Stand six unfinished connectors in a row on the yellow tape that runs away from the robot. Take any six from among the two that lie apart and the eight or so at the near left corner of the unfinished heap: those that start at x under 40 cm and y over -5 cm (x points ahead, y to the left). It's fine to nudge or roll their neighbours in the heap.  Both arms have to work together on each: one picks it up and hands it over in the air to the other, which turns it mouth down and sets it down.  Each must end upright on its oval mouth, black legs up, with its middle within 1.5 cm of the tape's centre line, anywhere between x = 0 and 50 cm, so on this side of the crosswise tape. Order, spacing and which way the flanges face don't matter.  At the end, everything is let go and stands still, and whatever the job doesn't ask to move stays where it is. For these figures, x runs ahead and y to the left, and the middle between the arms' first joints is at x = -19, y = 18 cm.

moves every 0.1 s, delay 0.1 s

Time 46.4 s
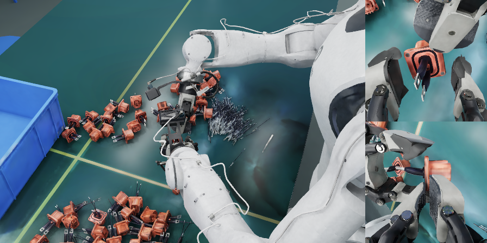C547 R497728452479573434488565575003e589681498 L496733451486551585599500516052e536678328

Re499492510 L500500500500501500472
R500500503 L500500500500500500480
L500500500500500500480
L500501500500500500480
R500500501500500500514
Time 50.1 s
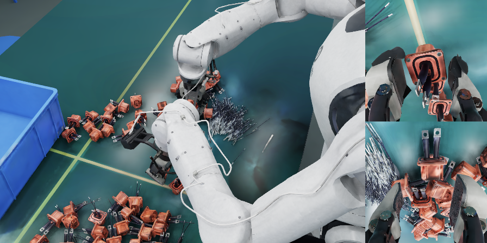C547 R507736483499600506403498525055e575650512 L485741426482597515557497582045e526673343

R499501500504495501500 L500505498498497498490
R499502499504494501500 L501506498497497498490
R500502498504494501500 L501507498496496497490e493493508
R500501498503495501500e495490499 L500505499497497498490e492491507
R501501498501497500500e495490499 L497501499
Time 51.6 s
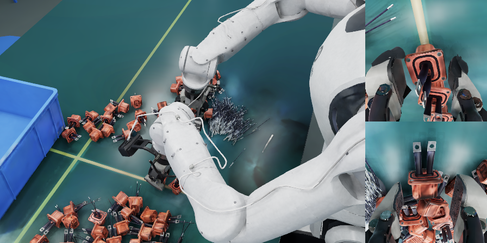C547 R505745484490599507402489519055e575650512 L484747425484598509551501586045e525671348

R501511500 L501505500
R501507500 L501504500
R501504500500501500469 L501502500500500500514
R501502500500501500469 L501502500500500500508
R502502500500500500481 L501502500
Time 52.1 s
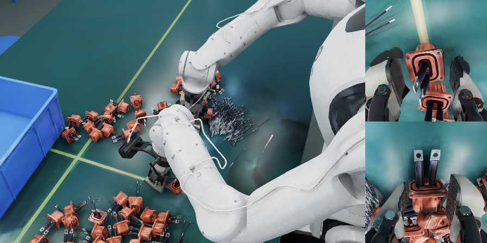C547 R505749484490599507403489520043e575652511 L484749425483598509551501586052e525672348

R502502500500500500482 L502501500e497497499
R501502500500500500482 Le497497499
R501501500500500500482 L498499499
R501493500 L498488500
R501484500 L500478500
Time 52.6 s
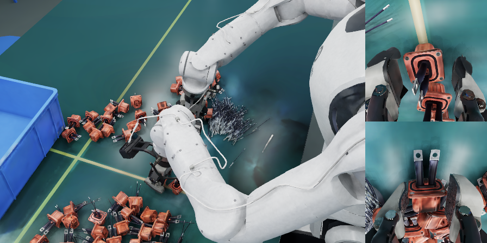C547 R505749484490599507403489520042e575652512 L485749425483598509551501586054e524671347

R497474497495500502490 L501466501505499499500
R494468493490500504490 L502460501509497498500
R493471486486501505490 L504463500513496497500
R491475479483501506490 L508469501516496496500
R490481473481500507490 L510480501517495496500
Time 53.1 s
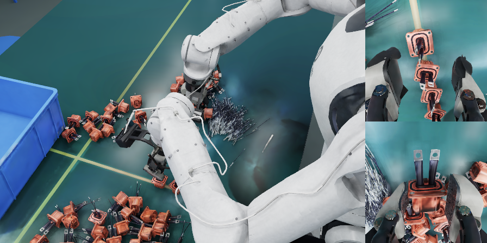C547 R504738479486599491403488523042e580648517 L485732426486596523548487587054e524669339

R490486470481501507490 L511486501517495496500
R492492467481501506490 L513491501516495495500
R491494467481501506490 L513493500516495495500
R491494468481501506490 L513493502517495495500
R491494470482501505490 L513493503517494495500
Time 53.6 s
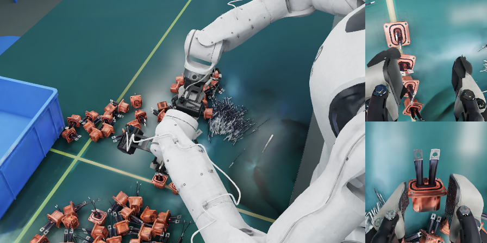C547 R499731462475587458405486528042e584651519 L490724427488586550538458582054e533675326

R492495472483501505490 L513494507515495495500
R493496476486501505490 L512496509512496496500
R495497481489501503490 L509497510510497497500
R496498489494500502490 L508498507506499498500
R496498491494500502490 L506499507506498497500
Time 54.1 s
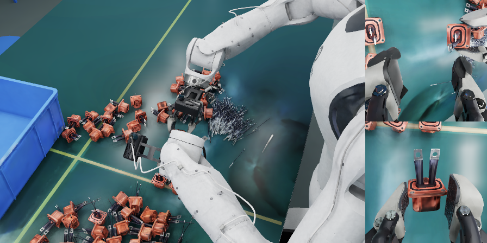C547 R496729449468572438406487533042e585656517 L493721430488574566530439573054e544681322

R496497490492500503490 L505498509508498497500
R497499491492501502490 L506499508507498497500
R498500492494501501490 L505500506505498498500
R497499493495500502490 L505499507505499498500
R498498494496500502490 L505499506505499498500
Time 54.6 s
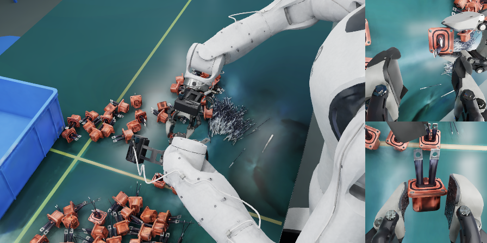C547 R495728445465562430407487535042e585659516 L494720433487567574526431567054e548684322

R498499495494501502490 L504500507506498498500
R497498494491501503490e499503498 L504500508508498497500
R498500496493500502490e499502498 L504501507507498497500
L503502503503499498500
L503501502
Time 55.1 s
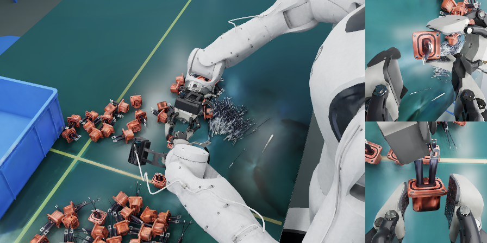C547 R494727442463553424408488536042e585661515 L495720436486559580523424560054e552686323

L503500502
L503499502
L503499502
L502500502
hold
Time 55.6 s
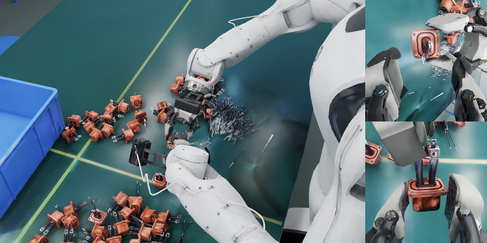C547 R494727442463553424408488536042e585661515 L496720436487559580522423560054e552686323

hold
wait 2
L499504505500500498500
L497509510501499497500
L497514515
L498516518501500498500
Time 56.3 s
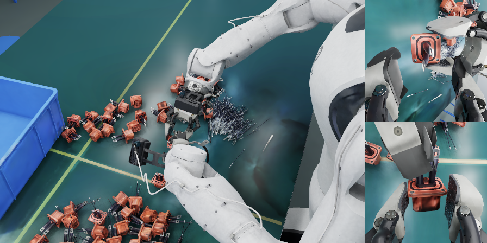C547 R494727442463553424408488536042e585661515 L495722439488558580520422560054e552687326

L498513516
L498509512
L498505507
L499503504
L499501501499500501471
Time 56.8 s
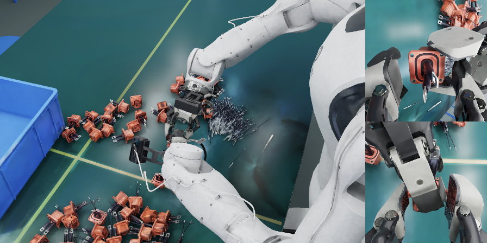C547 R494727442463553424408488536042e585661515 L494727445489558581518421559054e550688332

L500500501500500501471
L500500501500500500481
L500500500500500500485
L500500500500500500485
L500500500500500500485
R500500500500500500514
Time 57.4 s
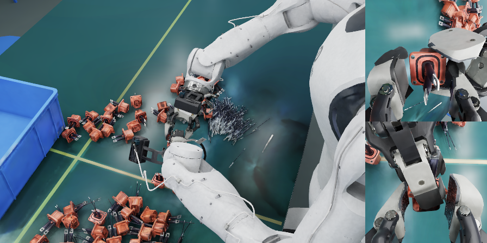C547 R494727442463553424408488536042e585661515 L494727445489558580519422559040e550688332

R500500500500500500513
R500500500500500500510
hold
hold
hold
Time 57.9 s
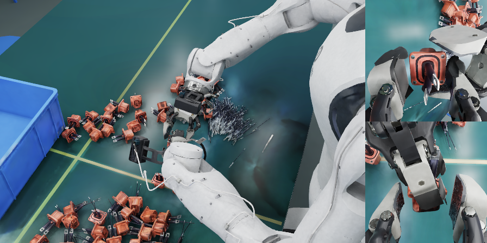C547 R494727442463553424408488536054e586660515 L494727445489558581519422559040e550688332

hold
R503496505 L500502499
R506492511 L499504497
R509489520501505498500 L497506495497501501490
R510486524501510496500 L495508494495501502490
R513489526502513495500 L492505494492502504490
R515493527503516494500 L491503494490503504490
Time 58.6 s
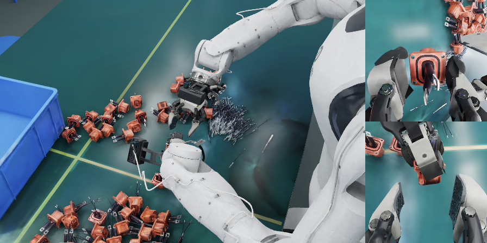C547 R498723450458555428411492545054e593658521 L493730444488562578521425563040e549687332

R516499526503517492496 L489499496490503504490
R517503523502517492500 L488498496490503505490
R517505521502516492500 L488497497490503505490
R518506521502516492500 L488496497490503505490
R516506521503517492500 L488496497490503505490
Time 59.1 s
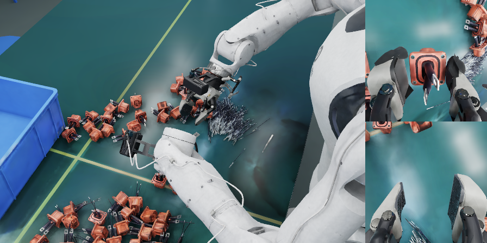C547 R505724463447565446429500570050e606654527 L488730442486574566530439574040e540683334

R516506520503517492500 L488497497490503505490
R516505519502516492500 L488497497489503504490
R516506520502516492500 L488496497489503504490
R516507521502517492500 L488495498490503505490
R516506520502517492500 L489496498490503505490
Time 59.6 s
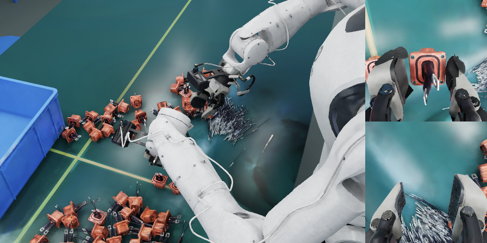C547 R512727475443575467455505589050e613651529 L482729440483584552538457582040e532677338

R516506521503517492500 L489496497490503504490
R516506520503516493500 L488496498490503504490
R516507520502516492500 L487500496490503505490
R515508520502517492500 L488503495490503505490
R511510519502517493500e502508498 L488513491490503504490
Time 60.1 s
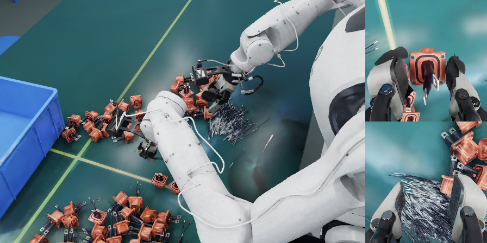C547 R520731486447584489486504599050e617651530 L476728438478590537545475586040e525672343

R510511516502516492500e498510497 L488520490490503504490
R506508508501510495500 L493516492493502502490e501502508
R501505504501507497500 L496513494495501502490e503504506
R501506504501508496500 L497515494496501502490
R500505502501508496500 L498517492495501501490
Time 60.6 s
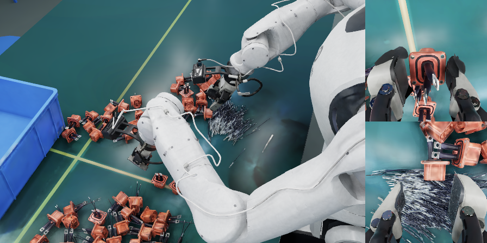C547 R523735492455589503508501600050e615653529 L472735434474593526549489586040e524670347

R499503502501507497500 L498513494496501501490
R499502502500505498500 L498509496497501501490
R498501502500504499500 L498507497497501502490
R498501502501504498500 L497506498498500502490
R499501501501504498500 L498506498498500501490
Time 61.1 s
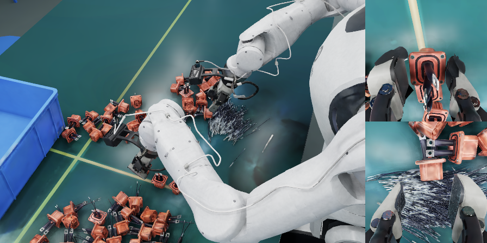C547 R523737493460591508519500598050e612655528 L471741432473594521551496586040e524671349

R498500501501504499500 L498507497497501501490
R499501501501504498500 L498507497497501502490
R499501501500503499500 L498504499
R498500501e500505498
hold
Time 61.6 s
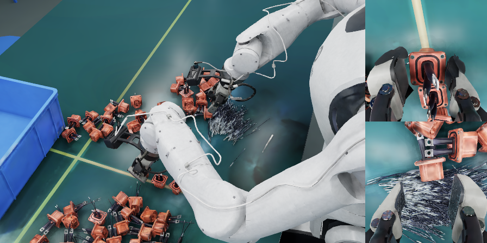C547 R523738493463592511525498597050e609657527 L471744431471594517551500586040e524671350

hold
hold
hold
hold
R497506501501499498500 L501502499501500499507
R494513502501498497500 L502506499503500498500
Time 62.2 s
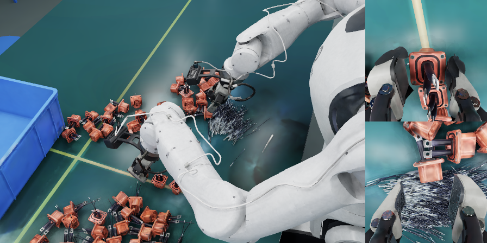C547 R523738493463592511525498597050e609658526 L471744431471594518551500586040e524671350

R491519503 L502509499502500498500
R491522504 L501511497
R494520502 L500508499
R497516501 L501507501
R498509501 L501505501
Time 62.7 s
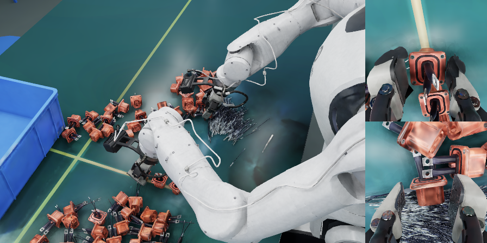C547 R519747494465593511523497597050e605661523 L470747431472594519552498586040e525672350

R499506500 L501503500
R500503499500500499473e502506497 L501502500501500499514
R501502499500500499473e502505498 L502501500501500499514
R500501499499500500483 L502501499500500499509
R500501499499500500483 L502501499
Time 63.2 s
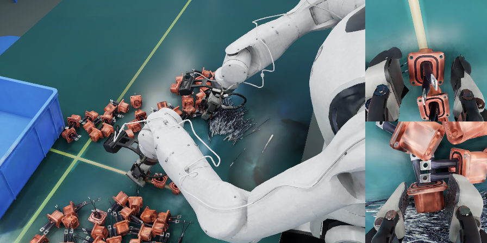C547 R518749495466593512524496597042e605663522 L470748431472594520552497586052e525672351

R501501499500500500483
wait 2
R501493500 L500490499
R501484500 L500478499
R496474497498496504490 L500465503504501498500
R492467494497493509490 L501458505507503495500
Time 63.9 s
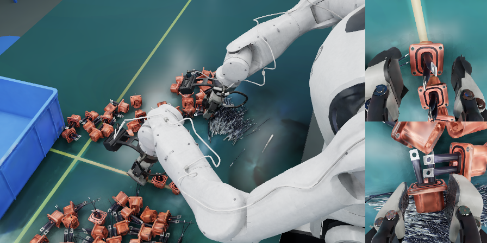C547 R519746494466593510522498597042e606662523 L472743431475595520552495585052e524671349

R489470487496491513490 L503462506510505492500
R486474479495488515490 L506467508512506490500
R486484472495487514490 L509477508511505489500
R485488470495488513490e508510496 L510484508511505489500
R491494480496493508490e505509496 L507492505507503493500
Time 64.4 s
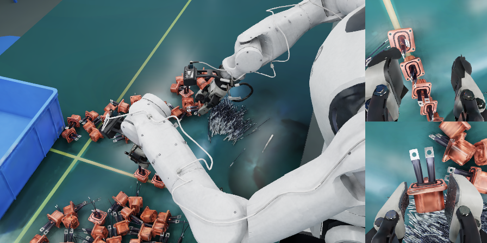C547 R512734484445583494502508600042e613660526 L476728435494592540557471577052e522668343

R490495479496493508490 L507495504507503493500
R485494473495490512490 L513494508510505490500
R489496481497493508490 L507497504506503493500
R491498482497493508490 L509497506506503493500
R485494474496490512490 L516493512510505490500
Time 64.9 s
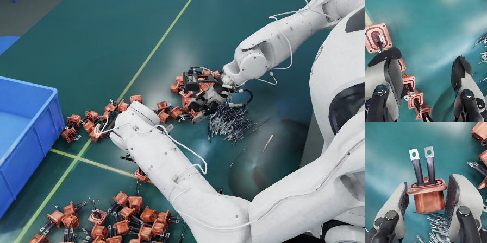C547 R507731472434572479485515598042e613664524 L481725437510585551556453568052e523669343

R491498481497493508490 L510495508507503493500e498497500
R491498484497494507490 L510497507506502494500e497496500
R488496482497493509490 L510496509507503494500
R489496480497493508490 L510496510506503493500
R495499489498496504490 L506497506503502496500
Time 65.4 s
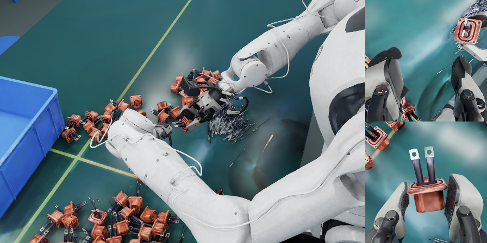C547 R501729461427558465468517593042e612667522 L488722442525575562553436556052e523669344

R495499492498496505490e501508495 L505498505504502496500
R494498491498495506490e501508495 L506497506505503495500
R494498491498496506490 L507499506505502495500
R494497494498496505490 L505498506504502496500e497496502
R495498494498496504490 L505499505503502497500e495494501
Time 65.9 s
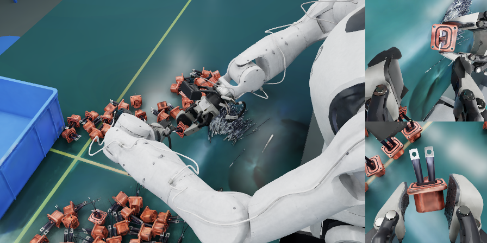C547 R498728455425549456458517589042e611670520 L491721445534567566549428549052e523670346

R496499496499498503490 L501500503502501499500
R496498495499497505490 L501499503504501497500
R496498494498495507490 L502498505505502495500
R497500496498495505490 L504499505504502495500
R498501499499498502490 L501499503502501498500
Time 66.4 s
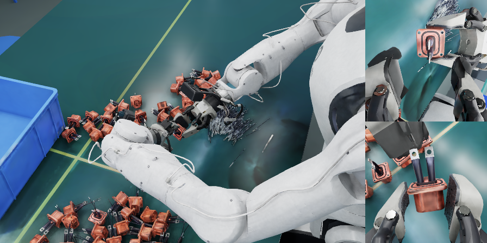C547 R497727452425541448450516585042e610671518 L493721447540560569545421542052e523669348

R498499501
R499498501 L499498501
R499498501 L500498502
R499499501 L500498502
hold
hold
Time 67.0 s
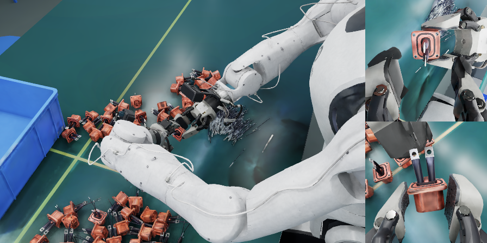C547 R496727452425540447449516585042e609672518 L494720447541559569545420541052e523669350

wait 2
L502505504500500499500
L504510509499499498500
L508514513
L509515516
L508513514
L507511510
